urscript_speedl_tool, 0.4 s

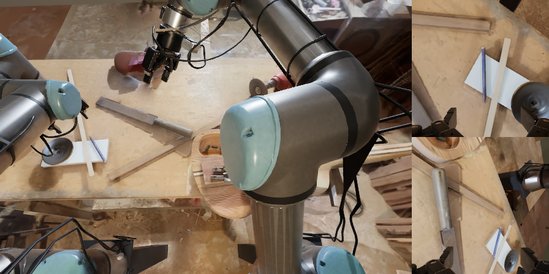R -157 523 460, -42 76 -49, -41 -64 -65, 88. L -432 598 344, 0 100 -1, -79 0 -62, 85. Camera 757, 1 90 45, 100 -1 0

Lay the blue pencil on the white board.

speedl(in_tool([0.000, 0.000, 0.000, 0.00, 0.00, 0.00]), a=5) # right
rq_move(0) # right
speedl(in_tool([0.000, -0.001, 0.001, 0.00, 0.00, 0.00]), a=5) # left
rq_move(0) # left
